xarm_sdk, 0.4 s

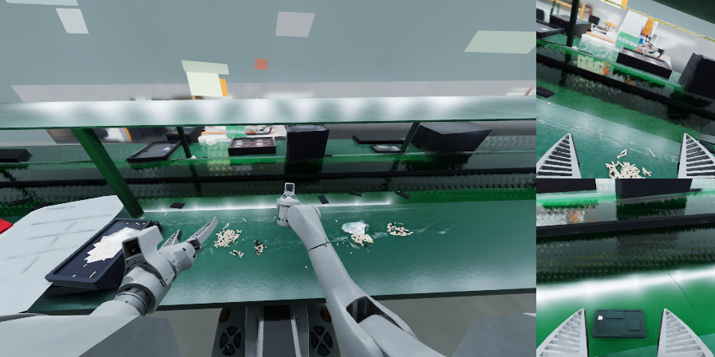R 513 -77 29, 80 -12 -59, -14 -99 0, 83. L 217 259 182, 94 0 -35, 11 -94 31, 119. Base. Camera -116 24 588, 84 1 -55, 0 -100 -1
right.set_servo_cartesian([512.7, -76.6, 29.0, -180.0, -54.2, -8.3])
right.set_gripper_position(587)
left.set_servo_cartesian([217.3, 258.8, 182.0, 138.4, -62.1, 44.8])
left.set_gripper_position(840)
base.move(0.0, 0.0, 0.0)

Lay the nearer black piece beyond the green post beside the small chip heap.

right.set_servo_cartesian([522.4, -71.3, 12.4, -179.7, -54.0, -8.5])
right.set_gripper_position(600)
left.set_servo_cartesian([217.4, 258.9, 181.8, 138.5, -62.0, 44.7])
base.move(-0.3, 0.1, 0.0)
